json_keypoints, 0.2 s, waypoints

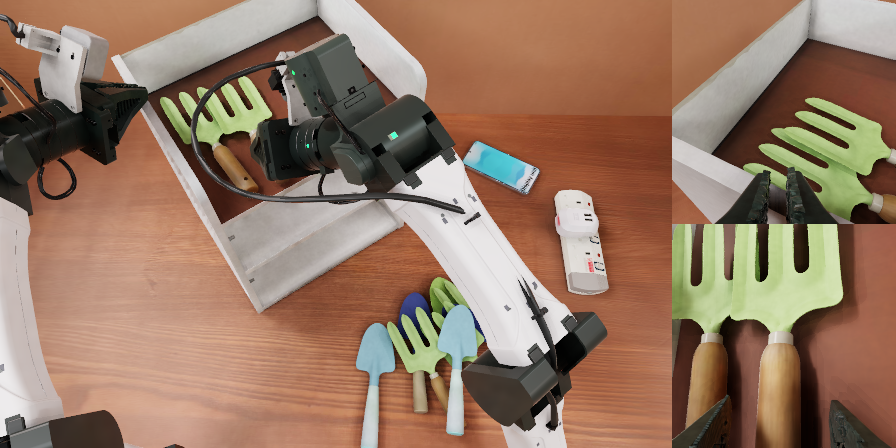R 395 122 347, 42 63 -66, 50 -76 -41, 46. L 421 284 414, 80 -46 -39, -50 -86 -1, 7. Camera 4 7 861, 48 5 -87, 4 -100 -3
{"right": {"points": [345.2, 47.0, 425.3, 378.9, 147.6, 360.2, 412.0, 97.3, 333.1]}, "left": {"points": [324.9, 339.2, 460.3, 413.7, 271.9, 413.7, 427.4, 295.2, 413.9]}}

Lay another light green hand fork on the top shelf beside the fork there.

{"right": {"points": [294.1, 12.1, 461.2, 331.1, 111.5, 395.8, 363.3, 59.1, 368.8]}, "left": {"points": [327.2, 340.5, 456.1, 415.3, 273.4, 408.1, 428.4, 295.8, 407.9]}}
